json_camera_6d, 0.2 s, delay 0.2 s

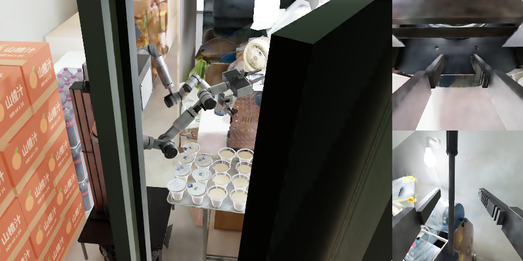R 314 -270 1737, 92 -34 20, 38 60 -70, 54. L 208 -89 2077, 68 64 35, -11 56 -82, 37. Camera 1277, 0 -83 -56
{"right": {"position": [0.314, -0.270, 1.737], "rotation": [-0.120, -0.719, -0.685, 0.379, 0.604, -0.701], "gripper": 0.054}, "left": {"position": [0.208, -0.089, 2.077], "rotation": [0.722, -0.524, -0.452, -0.109, 0.559, -0.822], "gripper": 0.037}}

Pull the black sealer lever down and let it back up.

{"right": {"position": [0.366, -0.302, 1.757], "rotation": [-0.120, -0.713, -0.690, 0.391, 0.605, -0.693], "gripper": 0.052}, "left": {"position": [0.207, -0.088, 2.079], "rotation": [0.726, -0.521, -0.449, -0.106, 0.560, -0.822], "gripper": 0.036}}
